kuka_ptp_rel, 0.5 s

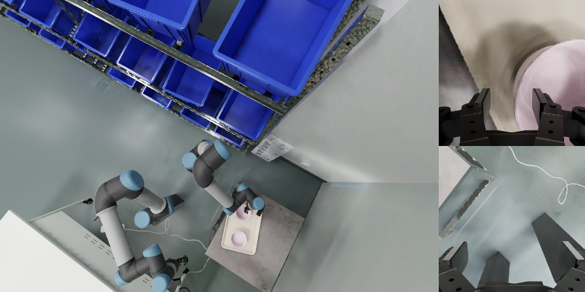R joints -204 -118 115 -90 -89 18, 335 -250 313, 4 0 -100, -67 -74 -3, 85. L joints -189 -70 115 -138 -102 -15, 541 249 51, 2 -21 -98, 9 -97 21, 41. Camera 256 268 1509, -11 15 -98, 79 61 0

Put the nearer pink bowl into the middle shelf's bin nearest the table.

L: PTP_REL {A1 -0.04, A2 -0.03, A3 0.06, A4 -0.16, A5 0.16, A6 0.17}
L: GRIP(1.2)
